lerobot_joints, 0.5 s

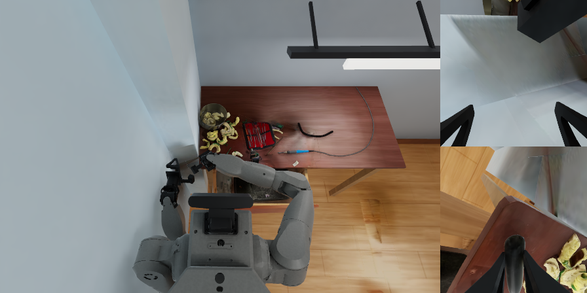R joints -51 -24 76 103 45 -39 81, 507 90 29, 31 12 -94, 77 54 32, 20. L joints -25 -10 9 -139 -90 -14 46, 443 248 126, 92 -1 -39, -39 1 -92, 89. Camera 5 -11 1278, 43 2 -90, 2 -100 -2
{"right_j1.pos": -51.2, "right_j2.pos": -24.0, "right_j3.pos": 75.8, "right_j4.pos": 103.5, "right_j5.pos": 45.1, "right_j6.pos": -39.4, "right_j7.pos": 80.9, "right_grip.pos": 22, "left_j1.pos": -25.2, "left_j2.pos": -9.9, "left_j3.pos": 8.8, "left_j4.pos": -139.0, "left_j5.pos": -90.0, "left_j6.pos": -14.2, "left_j7.pos": 45.7, "left_grip.pos": 99}

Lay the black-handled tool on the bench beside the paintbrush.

{"right_j1.pos": -50.0, "right_j2.pos": -23.7, "right_j3.pos": 75.3, "right_j4.pos": 103.2, "right_j5.pos": 46.1, "right_j6.pos": -39.1, "right_j7.pos": 80.9, "right_grip.pos": 39, "left_j1.pos": -25.2, "left_j2.pos": -9.9, "left_j3.pos": 8.8, "left_j4.pos": -139.0, "left_j5.pos": -90.0, "left_j6.pos": -14.2, "left_j7.pos": 45.7, "left_grip.pos": 99}
